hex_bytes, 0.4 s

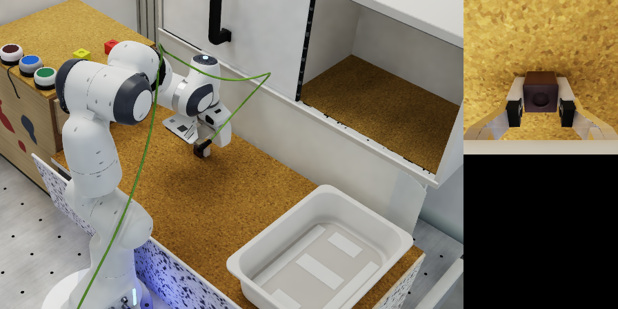R -16 1258 1486, 0 100 0, 72 0 -70, 33. Camera 1277, 4 65 76, 100 -6 0

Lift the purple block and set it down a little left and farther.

860733613800800800FFF
